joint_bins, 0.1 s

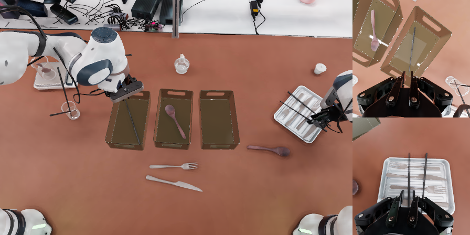R joints -10 15 -2 -144 60 159 -118, 464 -617 33, 22 26 -94, 76 -65 0, 30. L joints -1 24 -34 -117 22 136 102, 507 211 120, 3 1 -100, -50 87 -1, 20. Camera -5 5 961, 45 -1 -89, 1 -100 2

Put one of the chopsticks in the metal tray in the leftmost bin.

128 128 128 128 129 128 128 83 127 130 131 135 128 123 119 58
